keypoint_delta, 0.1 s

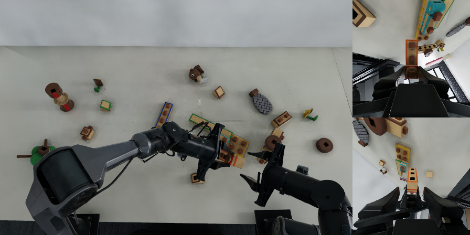R 202 685 165, -50 71 49, -34 36 -87, 57. L 147 712 195, 79 61 -7, 36 -36 86, 30. Camera 849, 0 91 42, 100 0 0

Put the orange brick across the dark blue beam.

R499502500498502495501498502 L500500500490511474511489526
